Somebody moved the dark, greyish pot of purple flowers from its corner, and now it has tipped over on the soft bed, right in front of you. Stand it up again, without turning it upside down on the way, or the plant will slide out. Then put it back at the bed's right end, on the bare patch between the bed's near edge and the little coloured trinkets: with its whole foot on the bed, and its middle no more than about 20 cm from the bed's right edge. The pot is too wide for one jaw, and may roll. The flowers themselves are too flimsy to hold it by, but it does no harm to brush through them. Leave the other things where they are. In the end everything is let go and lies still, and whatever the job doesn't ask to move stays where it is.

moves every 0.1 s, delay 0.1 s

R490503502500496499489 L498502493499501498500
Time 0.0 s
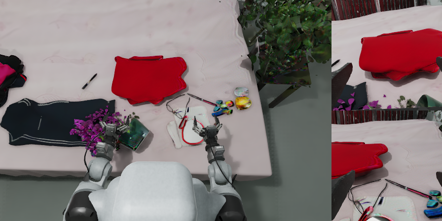C571 R548781343490528596599502510101e563755181 L442781346518529594598498482101e400747187

R480505503499493499489 L496504485497502495500
R465509506499488498481e529504517 L493509474495503492494
R454512508499484498487e534507525 L491510468494503490494
R446517509498479497481 L489515462492504487493
R440519510497477497487 L489516458491505485500
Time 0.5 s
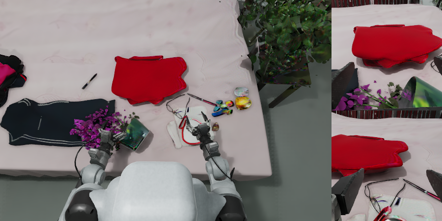C571 R529786346468531590594499534077e573757191 L440785333530533589595478477095e397738180

R442520510498475496481 L486521458489505485495
R441521509498474496486 L487523459489506484500
R446525509498473495480 L488524462489506483495
R447525508498472496487 L488526464488506483500
R454527508498473495481 L490527469488506483495
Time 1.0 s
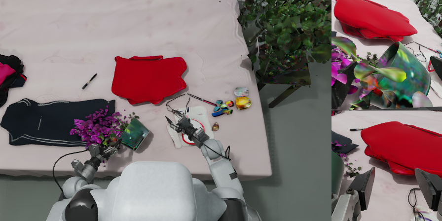C571 R498797349432537563567496574049e583764218 L436794313551536578579444474088e390725175

R458527507498473495487 L491528474488506482500
R463528505497473495480 L494528479488506482495
R468530505497473495486 L496528483489506482500
R472530503498473495481 L499527488489506482500
R477531502498473495487 L499529492488507482500
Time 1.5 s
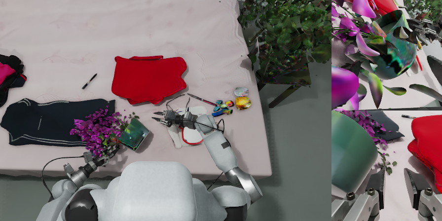C571 R478810348413545520521496598022e582765252 L435806302572529563551416481083e383727184

R484529502497476495485 L500526497490506484500
R490526502497480496490 L500524501492504486500
R495521501498485497489 L502519502493503489500
R497518501498488497495 L501515503494503492500
R499513500499492497500 L501509503497502494500e490506521
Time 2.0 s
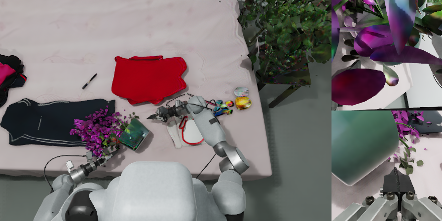C571 R472822347414550487485500599000e572761276 L437816301583519553528404491083e379736196

R499508502500495498500e497489519 L500507503498501496500e489501518
R501504500e502491512 L500505500
R503503501 L500502500
R502501501
hold
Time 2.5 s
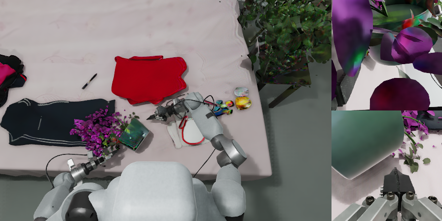C571 R471823347416551483481500598000e569759282 L437818302584517552524403493083e377738201

hold
R497503499 L505502504
R494506498 L511503508
R488509493 L518505515
R484510489 L524506519500501500500e502512514
R486507486e502500499 L521503519e499510517
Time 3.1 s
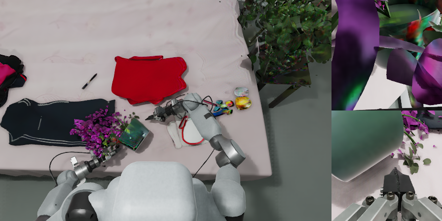C571 R468826346416551484481500598000e569759282 L443820307584518552524403493083e378741203

R488503486e507499498 L517502516
R492500486 L511502514
R492496487 L510501512
R494497488 L507501509e496501510
R495499490 L505501507e494499511
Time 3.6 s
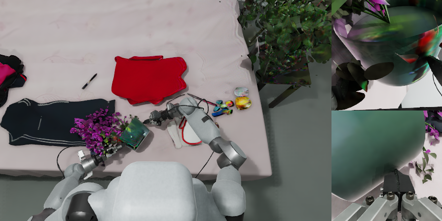C571 R464827342416552485482500598000e570759280 L449820314584516552523403493083e378744208

R495496489 L505501502502501504500
R496493488499498500500 L505500500503501506500
R497489486498497499500e509496501 L507497497505501510500
R498485485498496499500e511494502 L509494496507501512500
R500485483499496499500 L512492495509502513500
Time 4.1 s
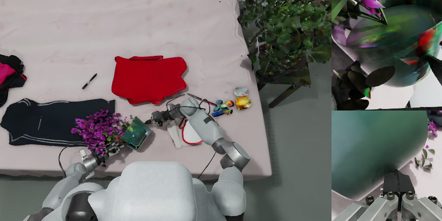C571 R467825340418556485483502599000e574758279 L451820313583524551536408486084e375741208

R501486483499496498500 L513492495510503514500
R502488482498496498500 L512492497510505514500
R504490481498495498500 L511492497510506513500
R506492481498495498500 L510492499510507512500
R506494480498496498500 L509493499510508512500
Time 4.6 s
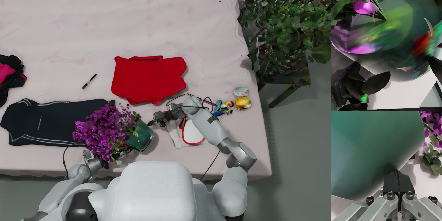C571 R472821337422560482480505598000e580756279 L456819309580536548555423467084e371735206

R506495479499496497500 L508494499511509512500
R506496479498496497500 L508494498511510511500
R505497478498497498500 L508495498511510510500
R506499478498497498500e514493497 L508495499511510509500
R506500477498497498500e513493497 L507495498511511508500
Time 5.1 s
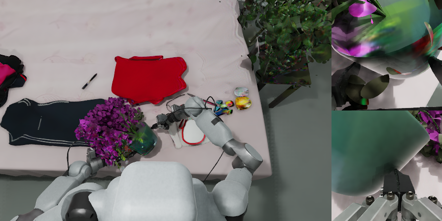C571 R478820331426564479479508597000e586753277 L458820306579546540561444444084e367731209

R505500477498497497500 L506496498512511508500
R503499477498497498500 L505497498512511508500
R502500477499497498500 L504497498512511507500
R502501477498497498500 L503498498512511507500
R500500476498497498500 L503500497512511507500
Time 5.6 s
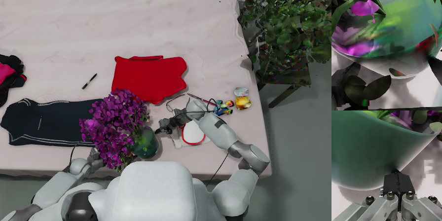C571 R483821323431568476477510597000e591751275 L459821302579551533554466423084e365728213

R500501476498497498500 L502500497513511506500
R499502476498497498500 L501501497513510506500
R498504476498497498500 L498504497514510506500
R498504477499497498500e505497498 L497505497514510505500
R497504480499498498500e505496499 L497505499512507504500
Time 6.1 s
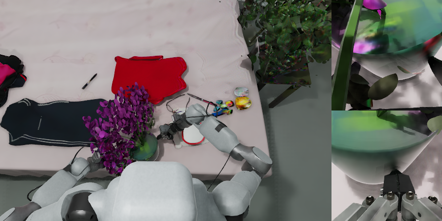C571 R485824315436572473475514596000e594750273 L458825298580554528538492408083e364727215

R497503482498498498500 L497505500511506503500
R495500487 L499502501509504502500
R496500489 L500501502507502501500
R502499494499498500520 L495500499504501500500
R507499497499498500520 L489500497
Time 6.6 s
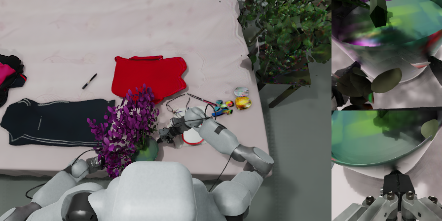C571 R485825311438573471474516595003e595749272 L457826297580552530531506405083e364728217

R506503495500499500540 L487503499494504499489
R504508490500500500535 L488506501488509497490
R501510486499500500540 L488506509489510497487
R500510486499500500525 L489508509490509498492
R500505492500500501513 L495505506494504499495
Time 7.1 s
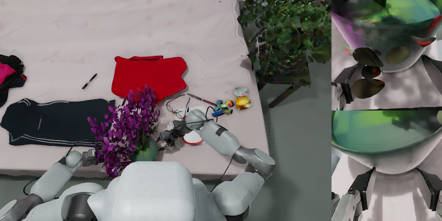C571 R487828307438573471474516595063e596749270 L451828297585552508517488402069e363731223

R500502495 L498502506
hold
hold
hold
hold
hold
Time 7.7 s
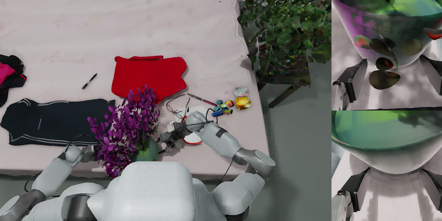C571 R487829306438573471474516595065e597750269 L451829298585552508517487402067e364733225

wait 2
R498498499 L506498501
R497497499 L512497502
R494497498 L515497502
R491499497 L514498502
R490499497 L511498502
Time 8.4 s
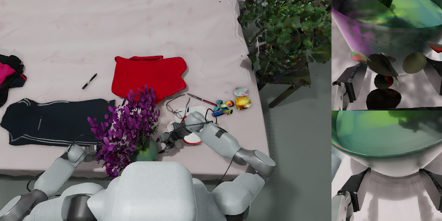C571 R485828306438573471474516595065e597750269 L455829298585553508517486402067e365734225

R491500496 L510497503
R493496497 L508493503
R493491497 L507488503
R493484496500500500500 L507481503502501498500
R493478496501500499500 L507477503502502498500
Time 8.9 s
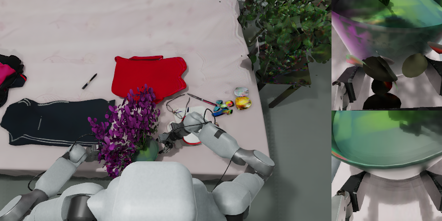C571 R485828305440575472476517596066e597750269 L456828298584554507517486402067e364734226

R492475497501500499500 L506476504501503498500
R491475496501501498500 L506476504501504498500
R492479496501501499500 L506479504502503498500
R492483497502500500500 L506482504502502498500
R492489496 L507487502501502497500
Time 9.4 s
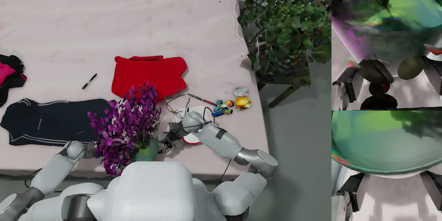C571 R486821305444579475480517597067e599748270 L455821299584554504513487402067e362730227

R492491496 L507491502
R492493497 L507493502
R492493496 L507493501
R492493496 L507493501
R492493496 L507493501
R492493496 L507493501
R492493496 L507493501
R492493496 L507493501
R492493496 L507493501
R492493496 L507493501
R492493496 L507493501
R492493496 L507493501
R500493496 L516493501
R509493495500499500500 L525493501
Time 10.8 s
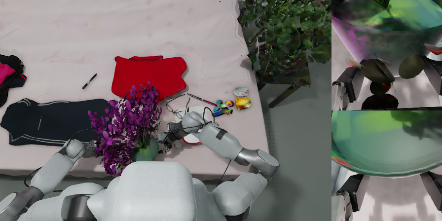C571 R486820305444579476480516597067e601746268 L456820299584554503512486402067e363732228

R523494493500500498500 L541491500501502498500
R532494492501501498500 L551490500501504498500
R544495490501502498500 L563488500502504496500
R549494489500502497500 L568488498502504496500
R552494487500501497500 L571487496502504496500
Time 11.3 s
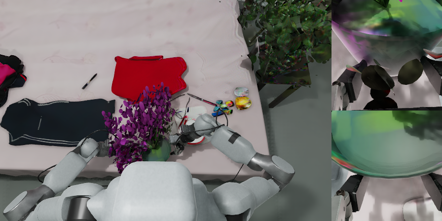C571 R509820302450584479486516598067e612736260 L478821298583555499508486401068e370742230

R551494487500501497500 L570486495502505497500
R551495484500501498500 L571486492501505497500
R550495483500501498500 L570486490501504496500
R550495481500501499500 L570486488501503496500
R549495481500501500500 L569487488501503496500
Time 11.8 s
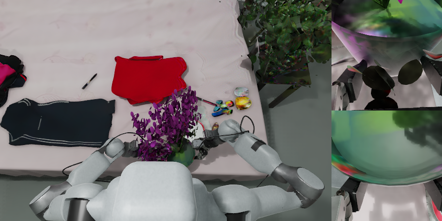C571 R540820296456588482490515598067e624718246 L509821293583555494502486401068e384757235

R550496484 L570486490501502496500
R550497487499500501500e508471482 L570487492501501496500
R550498493 L570487497501501496500
R550498497 L570487501501501497500
R549498505 L569486509501501497500
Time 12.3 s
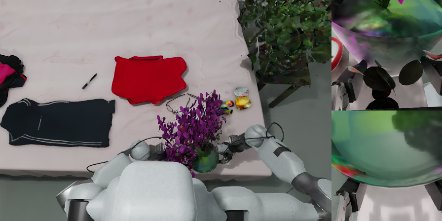C571 R571819293458589483491515599067e629704238 L540820290583555493501486401068e405769241

R549498510 L569486514501501496500
R546500519 L565489523502500497500
R543502525 L561491529502500497500
R536506529 L553495532502500497500
R531509529 L548497532502499497500
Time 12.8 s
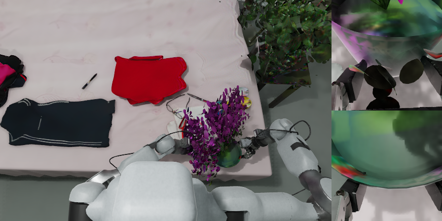C571 R600820301458589482491516598067e628706240 L569820299584554492499486401068e428774254

R522507525 L539496528e529493536
R517504522 L534493525e522491537
R504509514 L520499517
R495515506 L511505509
R490516500 L506508503
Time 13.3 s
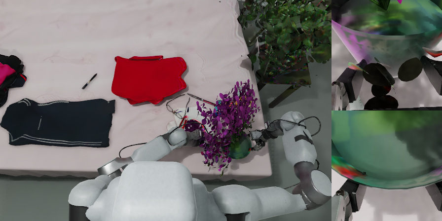C571 R610825310457589482492516598067e625716247 L579825307584554492500487401068e438772266

R492513500e498502509 L506506503e499496512
R494509500e499499509 L505502503e496495515
R493506500 L501503503
R497503502 L496502504
R502501502 L491501504
